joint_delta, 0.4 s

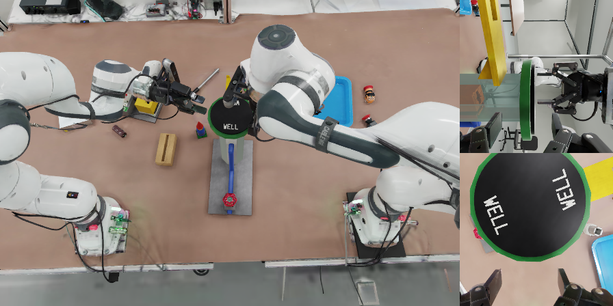R joints 2 -26 55 -119 21 104 -16, 197 -75 366, 0 0 -100, 92 -39 0, 67. L joints -8 -3 -17 -144 -92 91 52, 273 96 349, -39 -92 1, 0 0 100, 60. Camera -194 11 1120, 37 1 -93, -3 -100 -2

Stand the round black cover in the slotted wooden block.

R501500499500500500500501 L496494504497497501498499
